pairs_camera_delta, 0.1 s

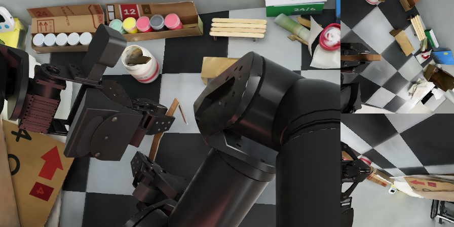R -55 87 807, -46 -52 72, -72 -25 -65, 0. L -14 8 767, 79 11 60, 43 59 -68, 16. Camera 852, -29 -26 -92

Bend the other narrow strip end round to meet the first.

R: position x=+34 y=-5 z=+14 rotation rx=+1.5 ry=+4.9 rz=-0.3 | L: rotation rx=-0.1 ry=+0.1 rz=+0.0 grip=-16
